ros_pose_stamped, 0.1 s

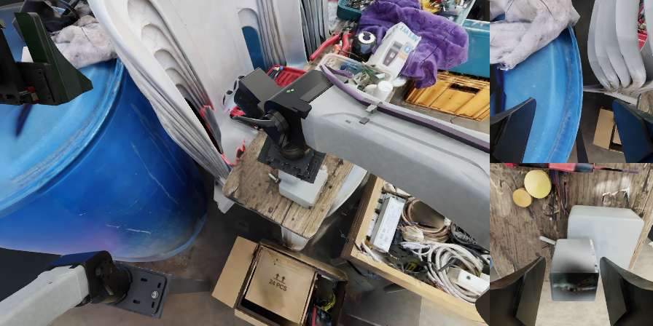R 290 1 72, 33 -9 -94, -28 -96 -1, 61. L 276 364 305, 82 1 -57, 1 -100 0, 87. Camera 62 0 558, 42 18 -89, 20 -97 -10
right_pose: {position: {x: 0.2901, y: 0.0012, z: 0.0722}, orientation: {x: 0.974, y: -0.142, z: 0.174, w: 0.021}}
right_gripper: {position: 0.0607}
left_pose: {position: {x: 0.2756, y: 0.3635, z: 0.3048}, orientation: {x: -0.887, y: -0.007, z: -0.462, w: 0.002}}
left_gripper: {position: 0.0870}

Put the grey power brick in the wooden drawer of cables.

right_pose: {position: {x: 0.2892, y: -0.0001, z: 0.0711}, orientation: {x: 0.975, y: -0.141, z: 0.172, w: 0.024}}
right_gripper: {position: 0.0566}
left_pose: {position: {x: 0.2756, y: 0.3635, z: 0.3049}, orientation: {x: -0.887, y: -0.007, z: -0.462, w: 0.002}}
